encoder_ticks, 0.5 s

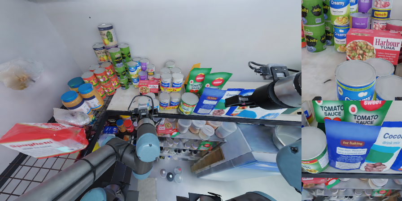R joints -72 -52 -113 -78 81 -165, 367 -317 260, 48 -2 -88, 0 -100 2, 88. L joints -108 -79 -144 12 118 -196, 432 100 125, 87 21 -45, 24 -97 0, 87. Camera 76 1 596, 67 10 -74, 9 -99 -5
1229,1451,764,1163,2966,176,88,818,1151,405,2188,3392,-178,87

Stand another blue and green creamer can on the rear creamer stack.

1229,1451,764,1163,2966,176,88,893,1040,439,2284,3327,-137,88
